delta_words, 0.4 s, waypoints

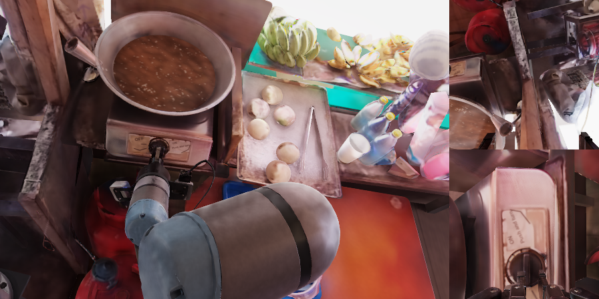R 34 816 436, 4 60 80, -2 80 -60, 16. L -296 473 454, 10 88 47, -98 0 20, 88. Camera 912, 23 84 50, 97 -26 0

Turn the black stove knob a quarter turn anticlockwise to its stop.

R right 2 down 16 away 24 tipaway 5 open 1
